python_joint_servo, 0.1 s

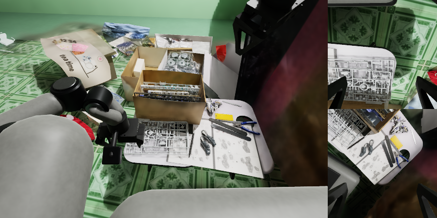R joints -104 54 -69 -102 108 81 12, 439 -151 451, 29 1 -96, 62 -77 18, 89. L joints -4 74 -7 -142 -24 -51 -91, 344 183 164, -1 0 -100, 1 100 0, 89. Torso joints 139. Base. Camera 66 61 615, 69 -1 -72, -2 -100 -1
right.servo_j([-1.814, 0.935, -1.213, -1.782, 1.892, 1.409, 0.213])
right.gripper.move(0.089)
left.servo_j([-0.070, 1.294, -0.129, -2.472, -0.414, -0.898, -1.595])
left.gripper.move(0.089)
torso.move(0.139)
base.move(0.000, 0.000, 0.000)

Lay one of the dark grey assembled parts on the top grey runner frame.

base.move(0.010, 0.003, 0.001)
